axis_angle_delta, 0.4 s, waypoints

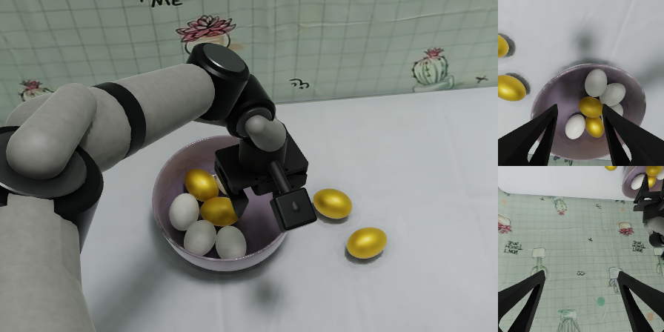R 279 -248 400, 80 3 -60, -1 100 3, 89. L 418 -9 119, -14 8 -99, -21 97 11, 55. Camera 23 81 848, 53 -10 -84, -19 -98 0

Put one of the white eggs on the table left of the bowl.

right gripper: 8.9
left position: -0.2 2.0 -0.4; rotation: 0.40 0.11 -0.91 3.8; gripper: 5.5
